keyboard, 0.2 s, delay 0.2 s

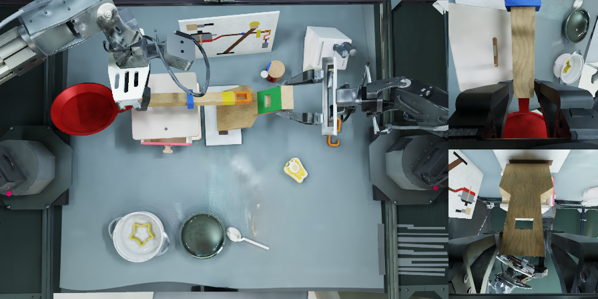R 127 677 136, -92 40 2, -1 4 -100, 49. L -148 632 124, 8 90 -43, 9 -43 -90, 23. Camera 848, 1 100 5, 100 -1 0

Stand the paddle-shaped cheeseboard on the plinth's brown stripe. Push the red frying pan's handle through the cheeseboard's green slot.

R> a1 r1 x41 L> d5 f3 s1 x23
